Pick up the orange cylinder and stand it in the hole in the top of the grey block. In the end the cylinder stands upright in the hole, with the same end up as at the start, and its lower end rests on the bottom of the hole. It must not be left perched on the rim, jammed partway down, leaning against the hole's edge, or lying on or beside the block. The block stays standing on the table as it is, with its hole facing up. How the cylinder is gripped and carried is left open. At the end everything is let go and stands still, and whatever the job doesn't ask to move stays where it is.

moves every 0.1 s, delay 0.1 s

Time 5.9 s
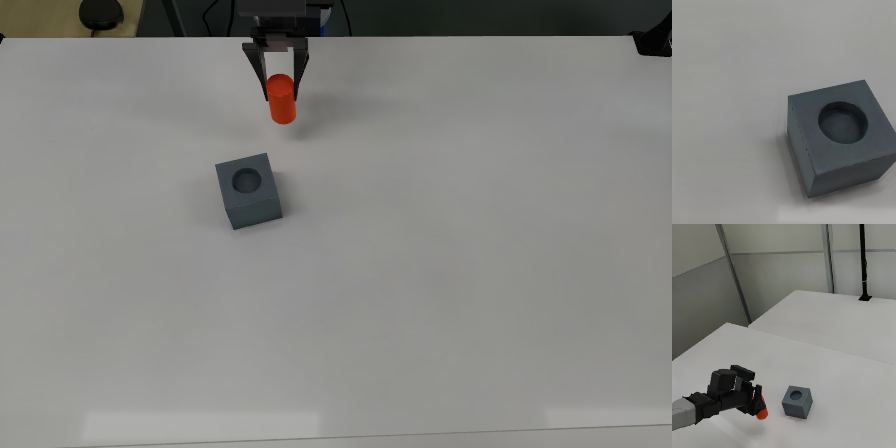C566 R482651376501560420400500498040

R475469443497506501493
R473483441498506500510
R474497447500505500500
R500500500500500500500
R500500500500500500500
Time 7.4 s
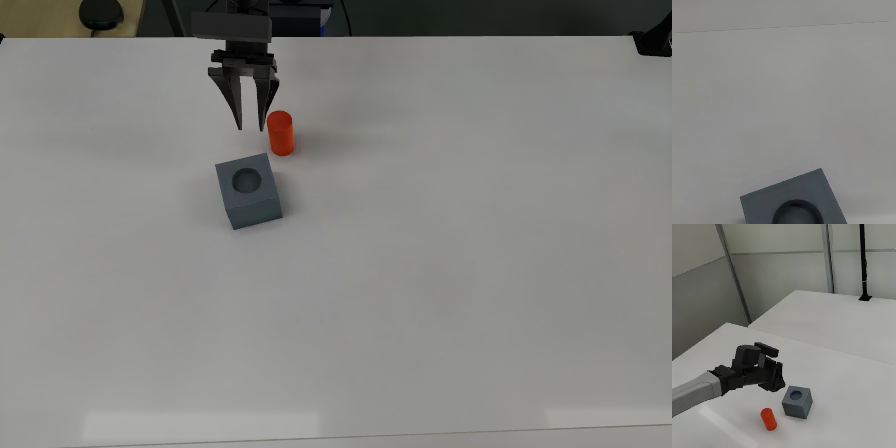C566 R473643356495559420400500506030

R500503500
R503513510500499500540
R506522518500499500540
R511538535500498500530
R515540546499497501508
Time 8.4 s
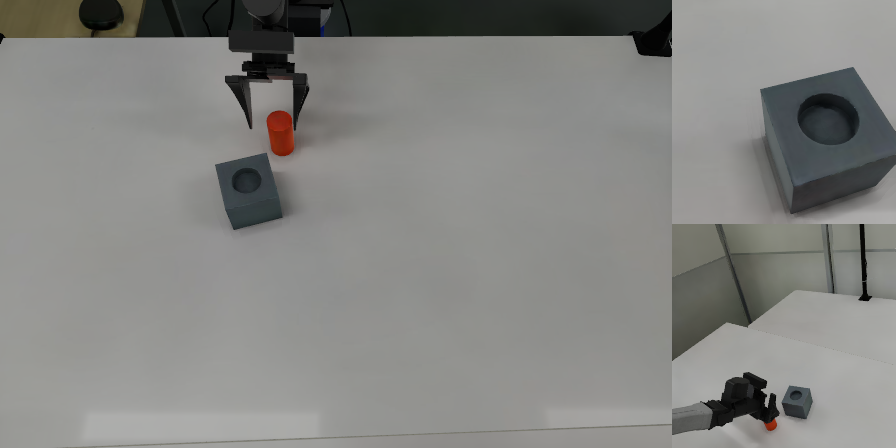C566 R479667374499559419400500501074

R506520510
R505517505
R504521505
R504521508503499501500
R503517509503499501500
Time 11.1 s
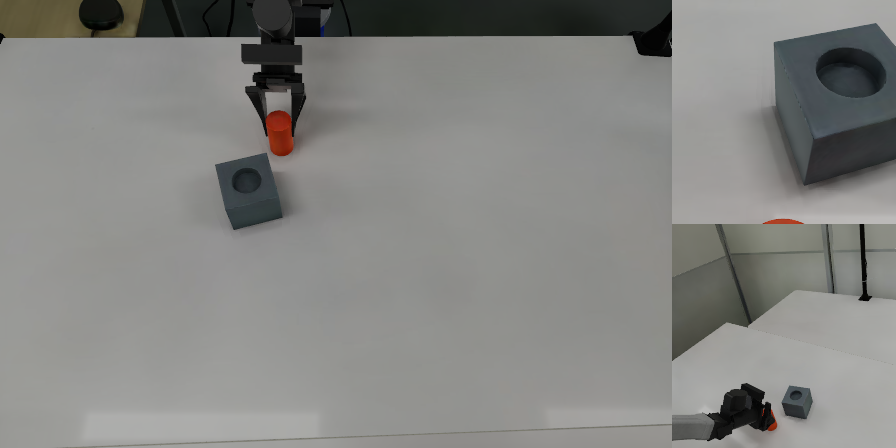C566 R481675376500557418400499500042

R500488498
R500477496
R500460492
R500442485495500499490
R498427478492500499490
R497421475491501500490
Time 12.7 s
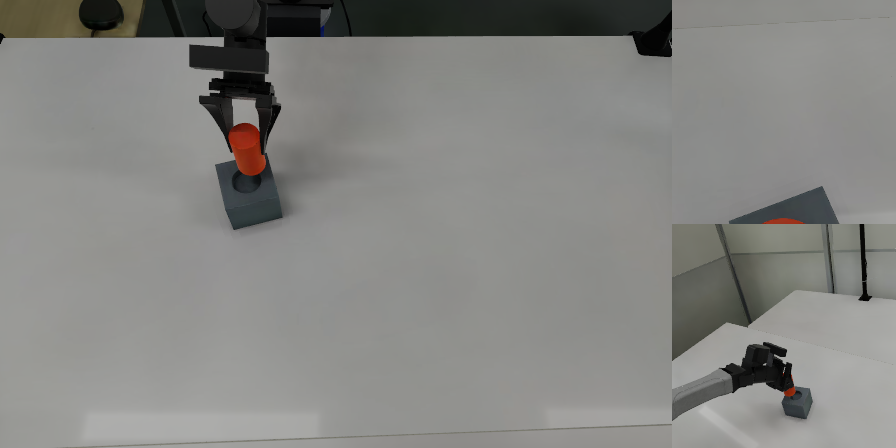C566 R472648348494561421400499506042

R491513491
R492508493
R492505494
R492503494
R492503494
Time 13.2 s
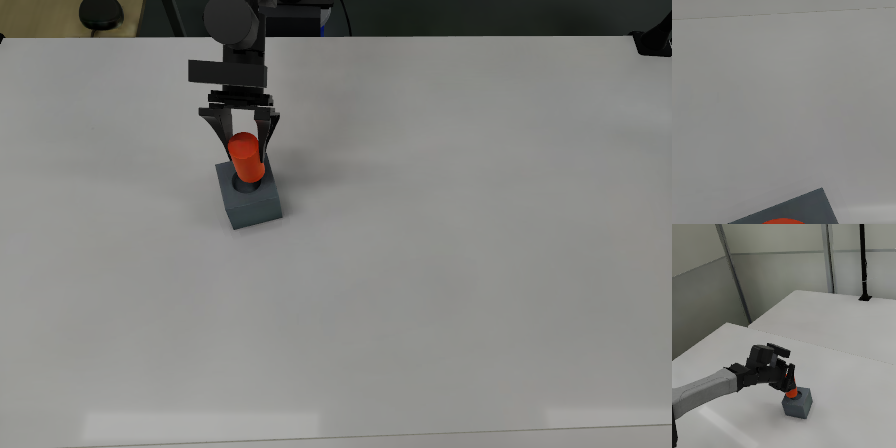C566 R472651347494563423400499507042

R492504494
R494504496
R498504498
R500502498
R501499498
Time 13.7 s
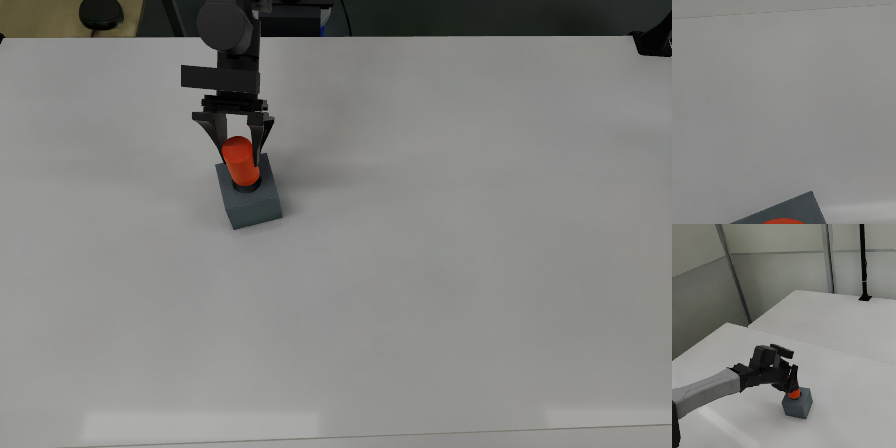C566 R469652346493563423400499508042

R501499499
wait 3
R501502499
R502504498500498500490
R502508498
R502511499502499500490
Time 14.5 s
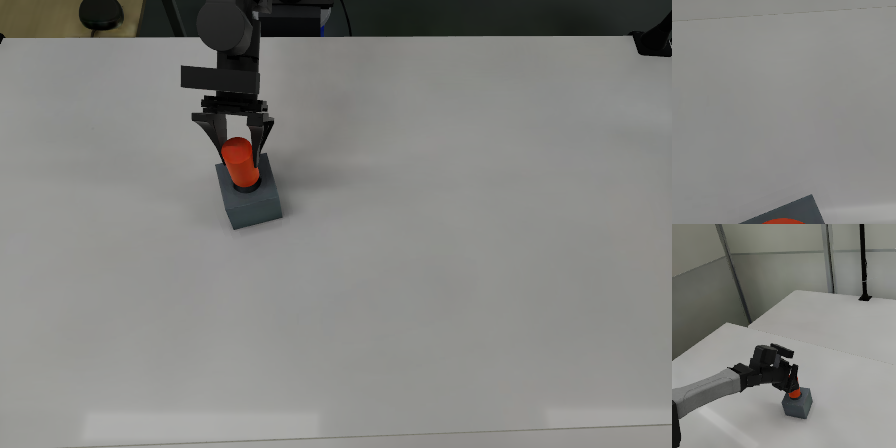C566 R469652345493563422400499508042

R502514500503499500490
R502515501503499499490
R502514501503499499490
R502512501
R502512500
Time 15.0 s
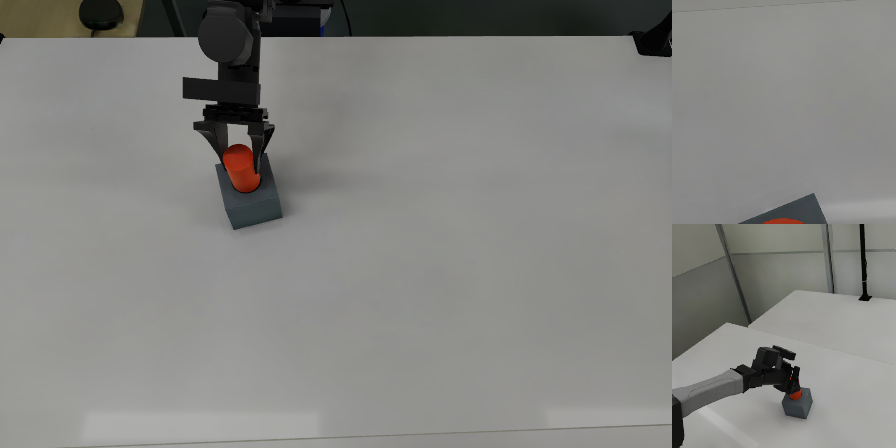C566 R469656345493564424400499508042

R502512500502499500490
R502510501
R502509502
R502506502
R502505502
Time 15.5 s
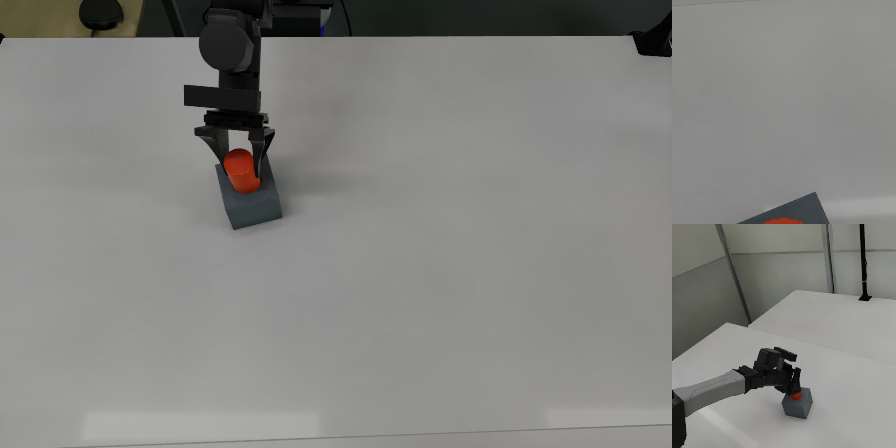C566 R469658344493565424400499508042

R502505502
R502505502
R502505502
R502505502
R502505502
R502505502
R501505502
R501505502
R501504502
R500502501
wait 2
R501501501501500500533
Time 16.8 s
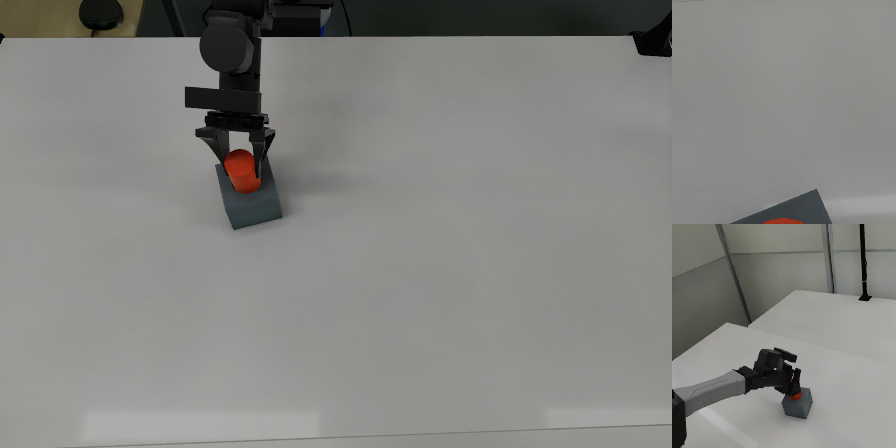C566 R469658345493565425400499508042

R500501501501500500533
R500501500501500500525
hold
hold
hold
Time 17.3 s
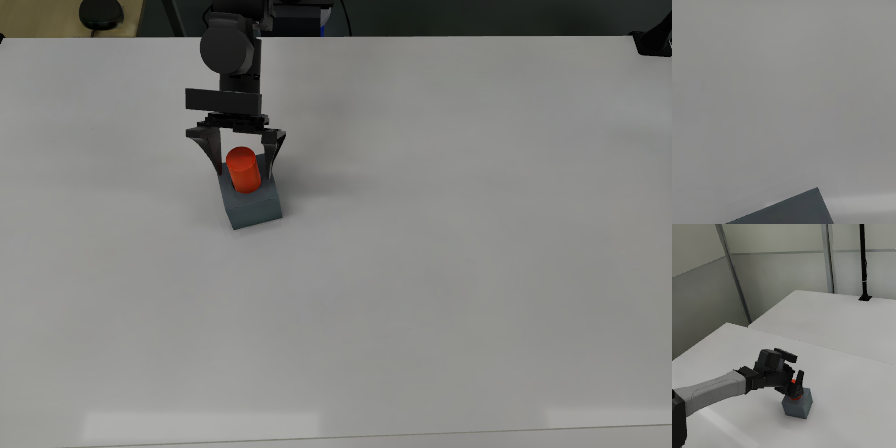C566 R469659345494566425400499508074

R499496499
R499496499
R500496498
R501489505
R501484512
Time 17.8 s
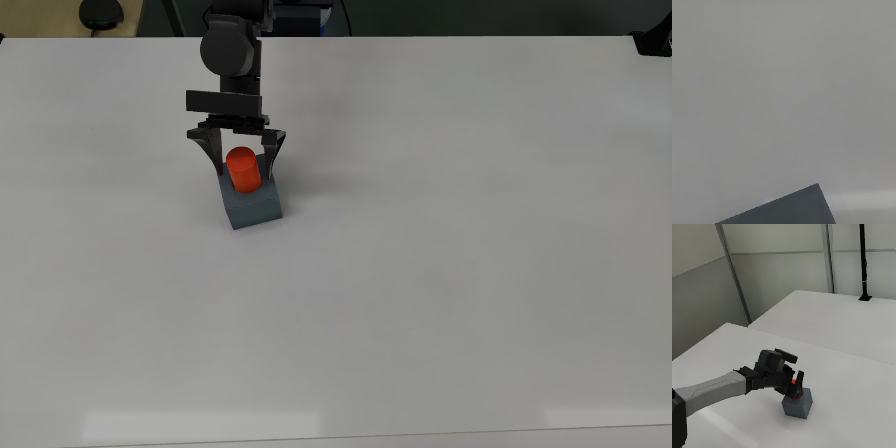C566 R470660345494567426400499508074

R502473523
R502461532497500500500
R503450537495500500500
R503444536493500500500
R503453532494500500500
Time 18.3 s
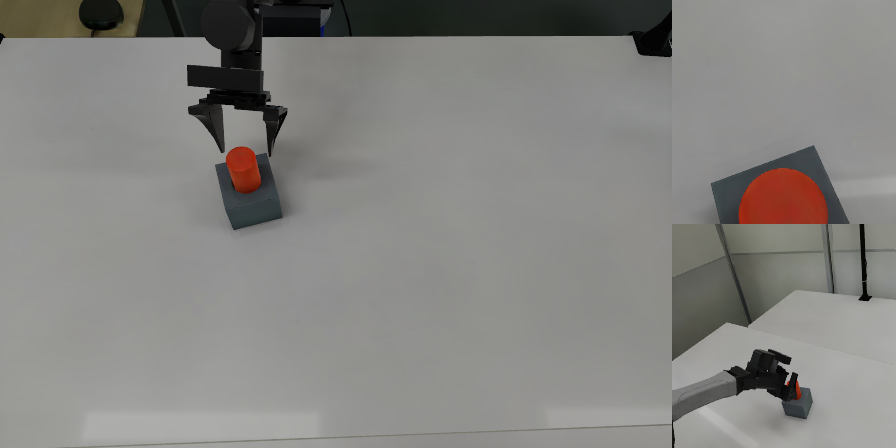C566 R470653355494569428400499508074

R503464529496500500500
R502479520
R501488513
R501491508
R501492508
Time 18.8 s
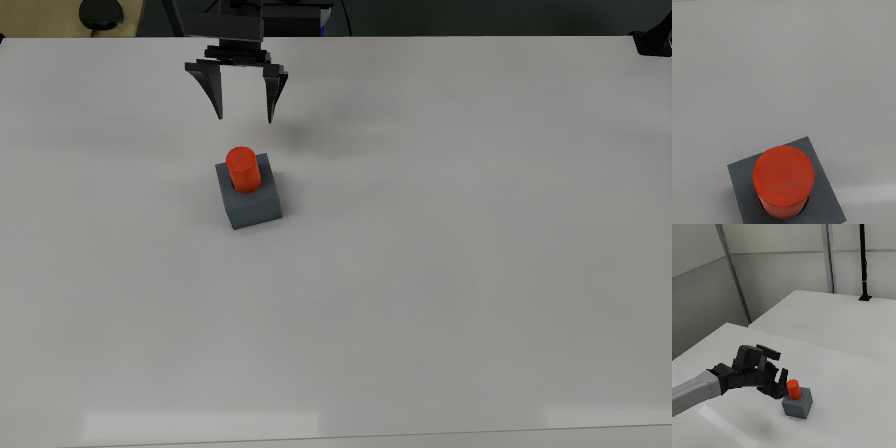C566 R471644361494567426400499508074

R501492508
R501492508
R501491506
R500491503
R500495501
hold
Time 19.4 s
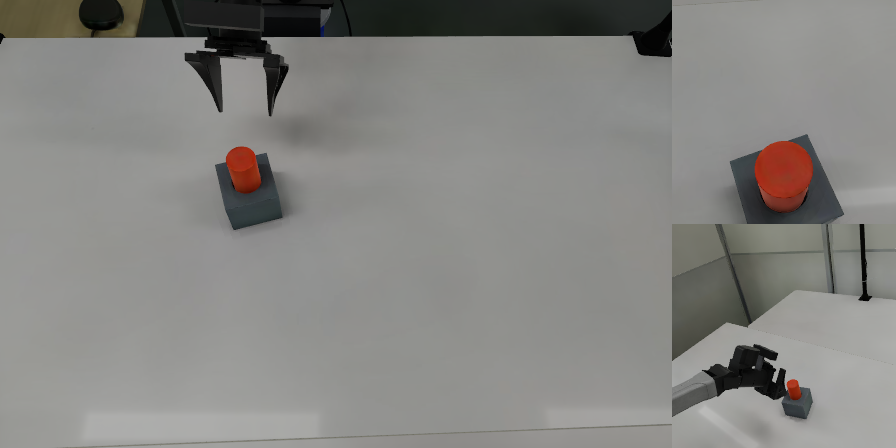C566 R471642363494566425400499507074

hold
hold
hold
hold
hold
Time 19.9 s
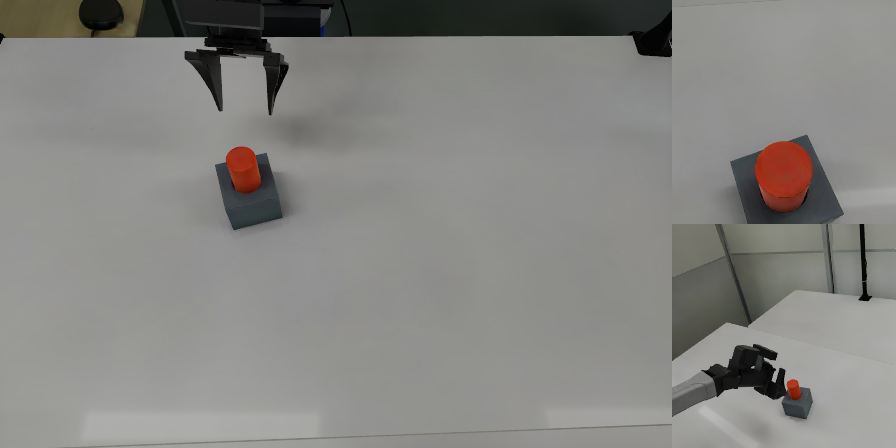C566 R471642363494566425400499507074

hold
hold
hold
hold
hold
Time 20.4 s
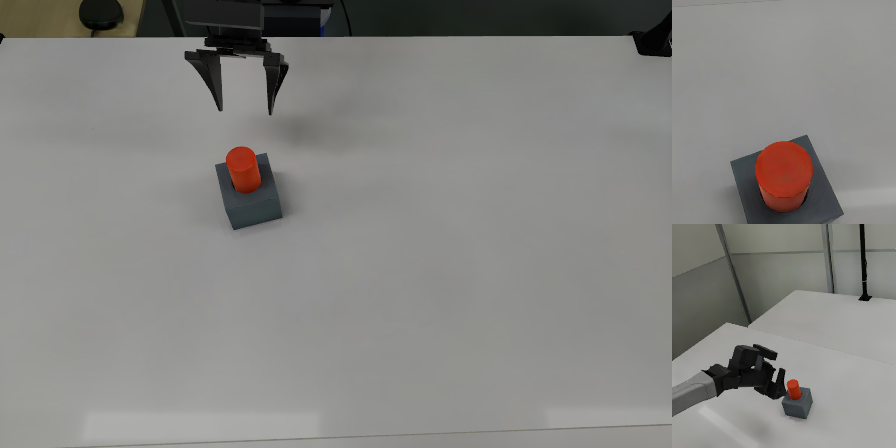C566 R471642363494566425400499507074

hold
hold
hold
hold
hold
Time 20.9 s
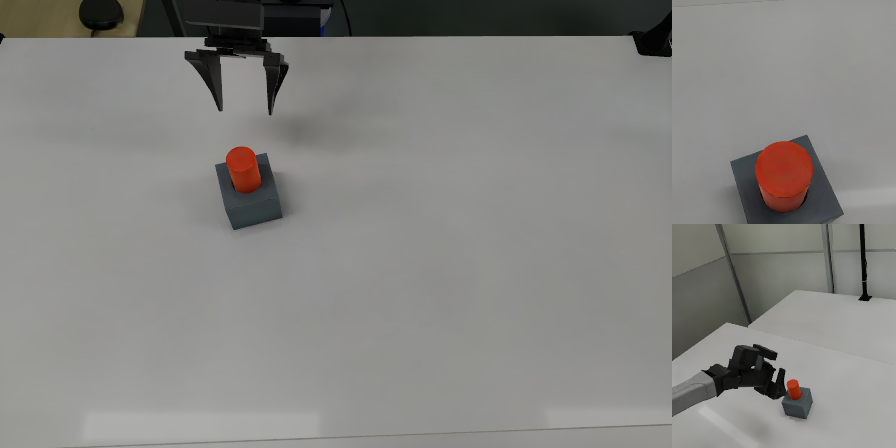C566 R471642363494566425400499507074

done
